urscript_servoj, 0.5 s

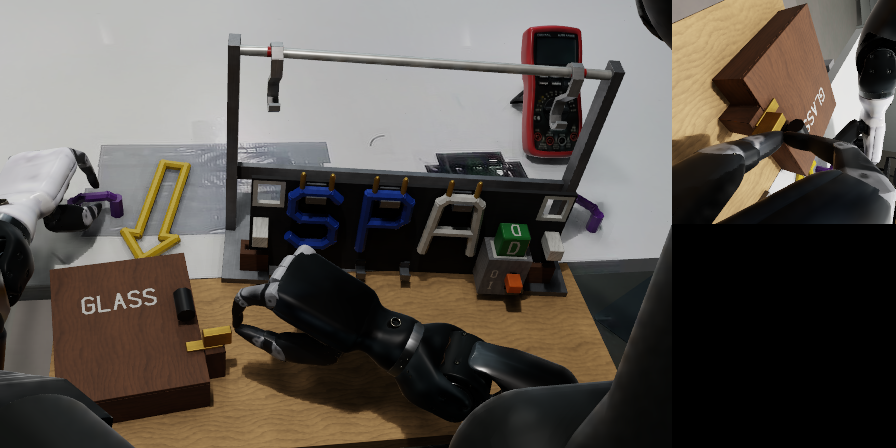R joints -39 -9 55 11 -53 -4 -18, 379 165 86, 19 81 -55, 32 48 82, 0, tips -6 97 165, -5 126 173, -16 96 119, -34 97 119, -51 98 109. L joints -61 41 -89 61 -19 -21 29, 629 313 31, 47 -46 -75, 86 8 50, 18, tips -14 96 169, -14 142 176, 1 103 122, 22 107 121, 38 110 118. Camera -115 202 719, 70 -17 -70, -14 -98 10
servoj([-0.6765, -0.1603, 0.9544, 0.1852, -0.9327, -0.0731, -0.3177]) # right
rq_move(255) # right
set_thumb([-0.006, 0.097, 0.165]) # right
set_index([-0.005, 0.126, 0.173]) # right
set_middle([-0.016, 0.096, 0.119]) # right
set_ring([-0.034, 0.097, 0.119]) # right
set_little([-0.051, 0.098, 0.109]) # right
servoj([-1.0630, 0.7157, -1.5602, 1.0702, -0.3298, -0.3671, 0.5085]) # left
rq_move(206) # left
set_thumb([-0.014, 0.096, 0.169]) # left
set_index([-0.014, 0.142, 0.176]) # left
set_middle([0.001, 0.103, 0.122]) # left
set_ring([0.022, 0.107, 0.121]) # left
set_little([0.038, 0.110, 0.118]) # left

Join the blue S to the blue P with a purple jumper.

servoj([-0.6813, -0.1600, 0.9533, 0.1852, -0.9308, -0.0773, -0.3190]) # right
servoj([-1.0598, 0.7163, -1.5443, 1.0674, -0.3186, -0.3623, 0.5059]) # left
rq_move(209) # left
